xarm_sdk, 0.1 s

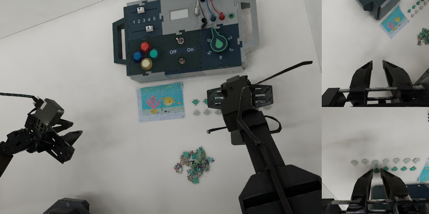R 372 -165 21, 1 2 -100, -6 100 2, 20. L 282 265 137, 24 -22 -94, -61 -79 3, 30. Camera 292 -200 859, 7 29 -95, 2 -96 -29
right.set_servo_cartesian([372.5, -165.4, 21.5, 178.9, 0.7, -176.3])
right.set_gripper_position(251)
left.set_servo_cartesian([282.3, 265.5, 136.8, 178.3, -19.0, -37.4])
left.set_gripper_position(371)

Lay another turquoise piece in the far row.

right.set_servo_cartesian([375.6, -169.1, 14.5, 179.0, 0.6, -176.3])
right.set_gripper_position(178)
left.set_servo_cartesian([282.1, 265.5, 136.9, 178.2, -19.0, -37.3])
left.set_gripper_position(372)
